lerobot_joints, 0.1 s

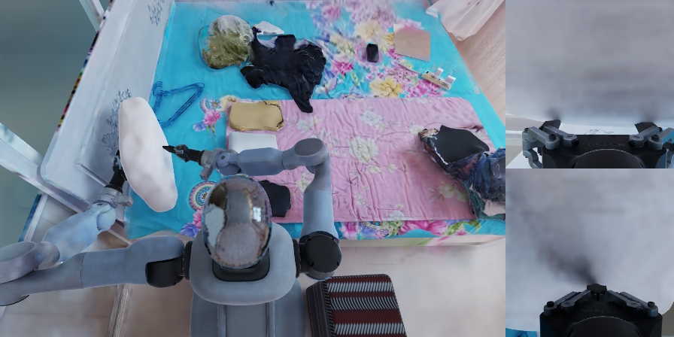R joints -155 -83 97 83 0 -6 25, 508 343 266, 33 94 -2, 2 2 100, 0. L joints 26 15 48 -109 1 -4 -44, 485 479 266, 99 -15 -5, -5 -4 -100, 103. Camera -148 -27 1231, 49 -1 -87, -2 -100 0
{"right_j1.pos": -155.2, "right_j2.pos": -82.9, "right_j3.pos": 96.8, "right_j4.pos": 82.9, "right_j5.pos": -0.5, "right_j6.pos": -6.1, "right_j7.pos": 24.9, "right_grip.pos": 0, "left_j1.pos": 26.2, "left_j2.pos": 14.8, "left_j3.pos": 48.4, "left_j4.pos": -108.5, "left_j5.pos": 0.7, "left_j6.pos": -4.3, "left_j7.pos": -44.4, "left_grip.pos": 100}

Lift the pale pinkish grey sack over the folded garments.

{"right_j1.pos": -155.3, "right_j2.pos": -83.0, "right_j3.pos": 96.7, "right_j4.pos": 82.9, "right_j5.pos": -0.7, "right_j6.pos": -5.6, "right_j7.pos": 25.0, "right_grip.pos": 0, "left_j1.pos": 26.2, "left_j2.pos": 15.1, "left_j3.pos": 48.3, "left_j4.pos": -108.2, "left_j5.pos": 1.0, "left_j6.pos": -5.0, "left_j7.pos": -44.4, "left_grip.pos": 100}
